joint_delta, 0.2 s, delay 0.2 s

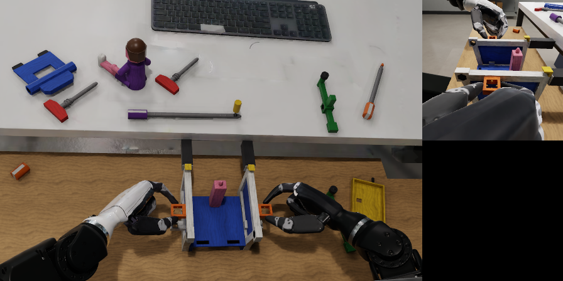R joints -10 -5 3 7 -23 7 34, 388 -23 -25, -5 94 -32, 100 6 2, 23, tips -22 91 167, -23 136 174, -27 102 120, -46 104 116, -64 103 111. L joints -26 45 -63 4 -18 1 16, 377 141 -27, 6 -88 -48, 100 7 0, 23, tips -5 92 164, -5 137 174, 7 99 121, 26 105 118, 44 109 116. Camera 8 192 713, 57 -13 -81, -2 -99 14

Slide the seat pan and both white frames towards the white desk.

R505502500495498502498502t500500500i500500500 L502503500495501502501502t500500500i500500500m500500500l500500500
